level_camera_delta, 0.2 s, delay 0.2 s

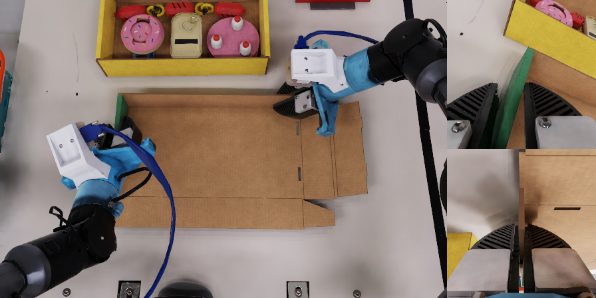R 102 667 273, -63 78 -1, -1 -2 -100, 2. L -188 645 217, -2 54 84, 90 -35 25, 25. Camera 834, -1 96 27, 100 1 0

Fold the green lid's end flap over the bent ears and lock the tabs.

R501510498499498499498 L501504500500501495475
